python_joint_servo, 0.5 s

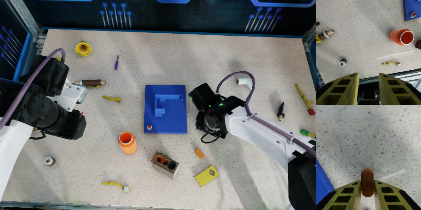R joints 33 106 71 -45 12 54, 329 -134 44, 24 -9 -97, -37 -93 -1, 15. L joints -10 79 87 -88 2 2, 240 258 236, 16 -4 -99, -21 -98 1, 26. Camera 34 34 826, 43 1 -90, 4 -100 1
right.servo_j([0.579, 1.858, 1.241, -0.789, 0.218, 0.947])
right.gripper.move(0.015)
left.servo_j([-0.173, 1.372, 1.517, -1.541, 0.027, 0.034])
left.gripper.move(0.026)

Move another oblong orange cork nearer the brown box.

right.servo_j([0.581, 1.901, 1.189, -0.706, 0.215, 0.948])
right.gripper.move(0.000)
left.gripper.move(0.025)
